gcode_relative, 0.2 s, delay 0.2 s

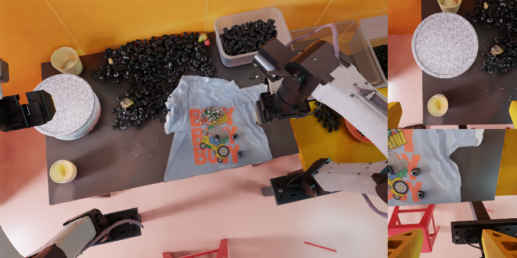R 187 -213 187, -5 -3 -100, -5 -100 3, 51. L 276 350 319, 48 -1 -88, -1 -100 0, 94. Camera 19 37 834, 26 -6 -96, -20 -98 0

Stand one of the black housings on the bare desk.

T1 G91 G1 X-10.4 Y17.3 Z-15.0 A0.3 B3.1 C-0.6 S39.1
